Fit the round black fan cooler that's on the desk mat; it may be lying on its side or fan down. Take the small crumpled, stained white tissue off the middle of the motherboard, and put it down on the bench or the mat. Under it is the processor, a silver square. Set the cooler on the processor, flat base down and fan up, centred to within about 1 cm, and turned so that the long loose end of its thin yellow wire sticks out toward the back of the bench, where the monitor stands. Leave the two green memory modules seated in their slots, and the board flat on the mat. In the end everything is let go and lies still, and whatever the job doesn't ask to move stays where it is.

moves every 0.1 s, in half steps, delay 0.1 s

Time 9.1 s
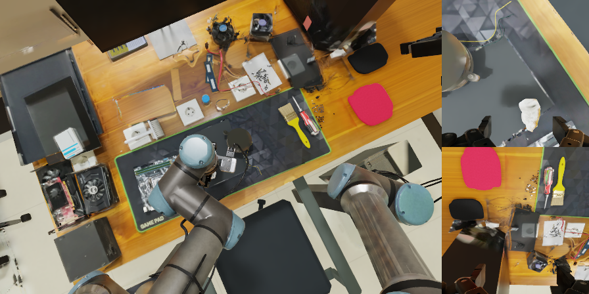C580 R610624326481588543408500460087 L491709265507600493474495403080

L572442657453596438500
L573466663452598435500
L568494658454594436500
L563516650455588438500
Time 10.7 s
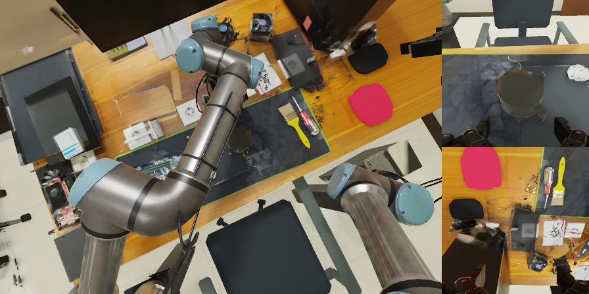C580 R610624326481588543408500460087 L510707307525571434406500465082

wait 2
L503512488
L507526477
L514550458
L522564443
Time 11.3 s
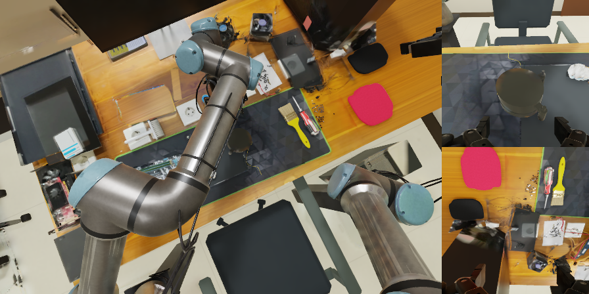C580 R610624326481588543408500460087 L510709306525570434407500464082

L523570436
L524572434
L522554441
L520536449
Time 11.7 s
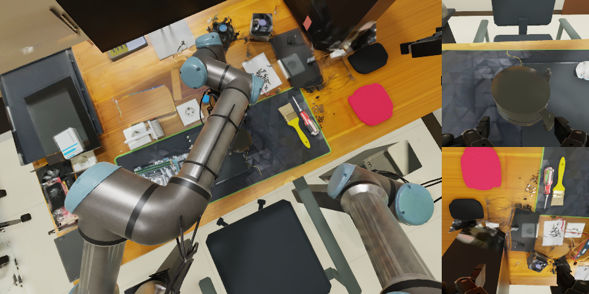C580 R610624326481588543408500460087 L513718299525571434407500464082

L515520464
L510508476
L505502487
L504498493
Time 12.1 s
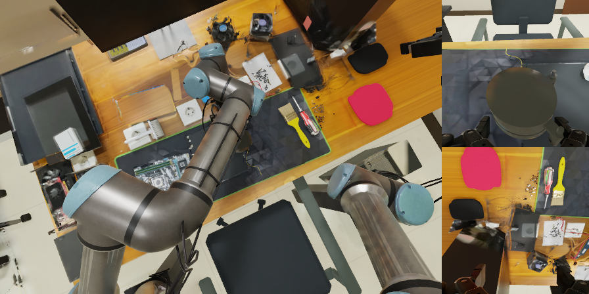C580 R610624326481588543408500460087 L515721295525571434407500464082

L503496497
L503496497
L502496499
hold
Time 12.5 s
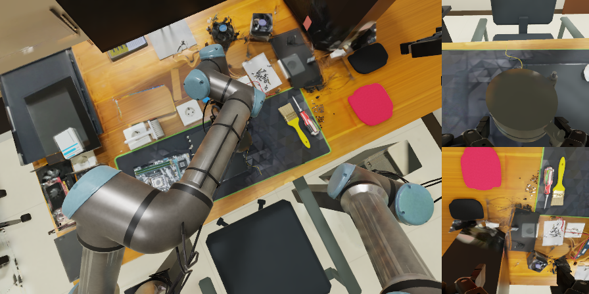C580 R610624326481588543408500460087 L515721294525571434407500464082

hold
hold
hold
hold
L498500500500500502460
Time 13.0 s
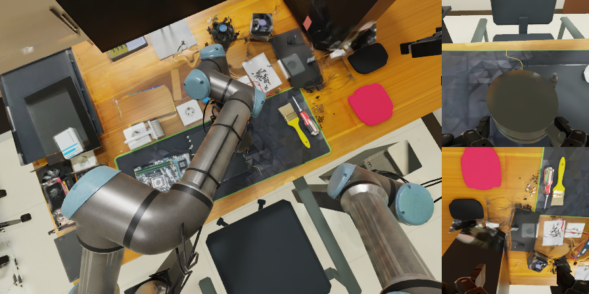C580 R610624326481588543408500460087 L515721294525571434407500465082

L498500500500500502460
L498500500500500502460
hold
L500500500500500500460
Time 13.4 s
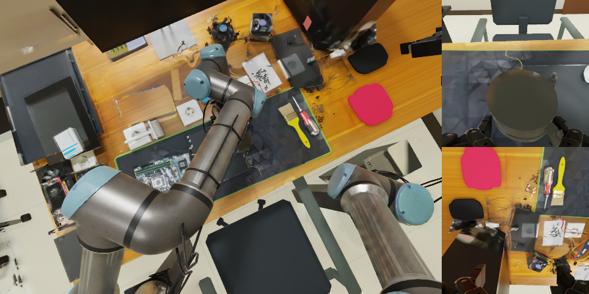C580 R610624326481588543408500460087 L515721294525571434407500464077

L500500500500500500460
L500500500500500500460
hold
L500480500502502499490
L500460500
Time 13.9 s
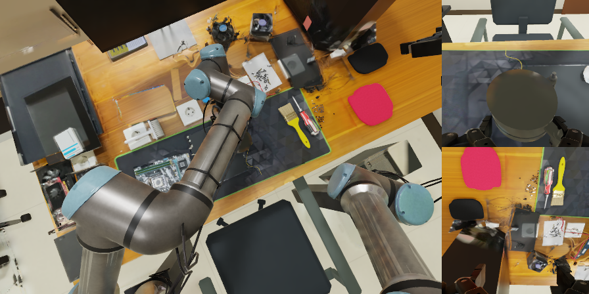C580 R610624326481588543408500460087 L515721294525571434407500464077

L502430499525518489490
L505404497548536480460
L506396493573554470460
L506394491591568464460
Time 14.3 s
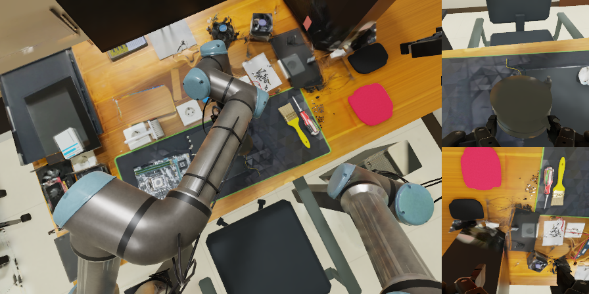C580 R610624326481588543408500460087 L515714294523575439405506471063

L500500500500500500460
L500500500500500500460
L498520501482486508460
L498516501484488507460
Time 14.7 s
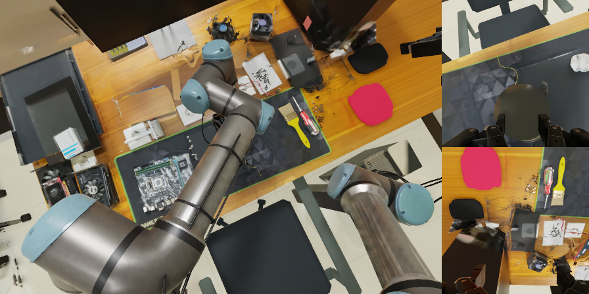C580 R610624326481588543408500460087 L516707293522584450402517486043

L498510501491494504460
L500506502496496501471
L500504500498498501486
L500504500498498500492
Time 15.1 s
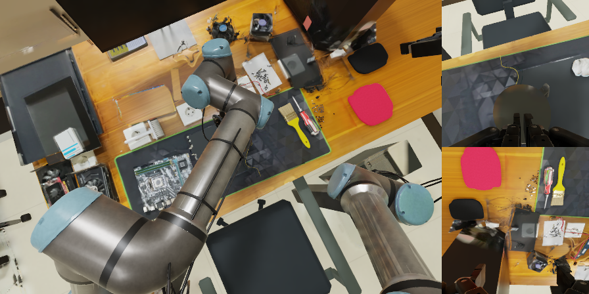C580 R610624326481588543408500460087 L516708293522582447403514482005

hold
hold
hold
hold
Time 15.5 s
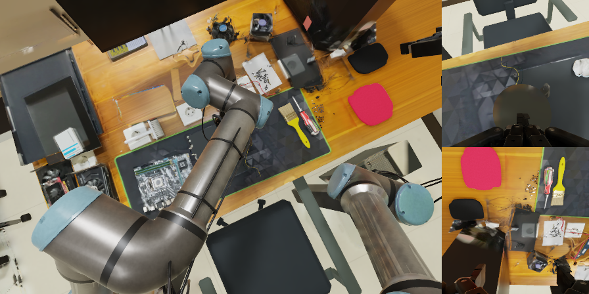C580 R610624326481588543408500460087 L516709293522581446403514481000

hold
hold
L494494517493496504540
L488490534486492507540
L478488557474486512540
